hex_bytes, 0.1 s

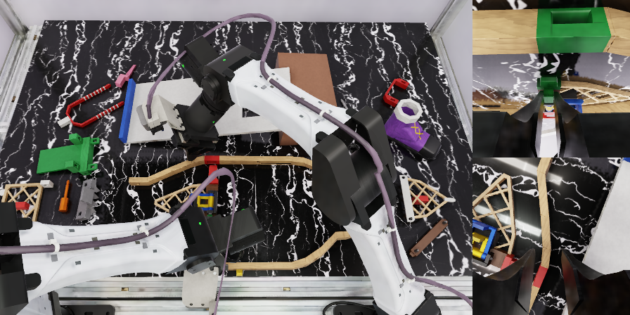R -93 652 346, -60 76 -25, -39 0 92, 30. L -46 699 195, 0 97 25, -100 0 2, 10. Camera 724, 1 89 45, 100 -1 0

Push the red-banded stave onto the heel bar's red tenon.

7467F37B57AD6D38B8A74800800800800800800FFF
